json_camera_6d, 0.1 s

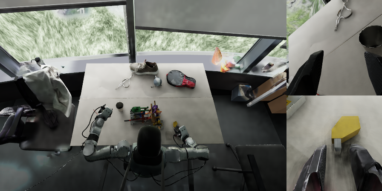R 264 266 1158, -42 -44 79, 88 -41 24, 30. L -253 89 1072, 20 -59 78, 77 59 25, 53. Camera 1154, 2 -46 -89
{"right": {"position": [0.264, 0.266, 1.158], "rotation": [-0.220, -0.798, -0.561, 0.879, -0.411, 0.241], "gripper": 0.030}, "left": {"position": [-0.253, 0.089, 1.072], "rotation": [0.611, -0.551, -0.569, 0.765, 0.595, 0.246], "gripper": 0.053}}

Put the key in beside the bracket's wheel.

{"right": {"position": [0.261, 0.261, 1.159], "rotation": [-0.213, -0.791, -0.574, 0.880, -0.411, 0.239], "gripper": 0.030}, "left": {"position": [-0.253, 0.089, 1.072], "rotation": [0.611, -0.551, -0.569, 0.765, 0.595, 0.246], "gripper": 0.054}}
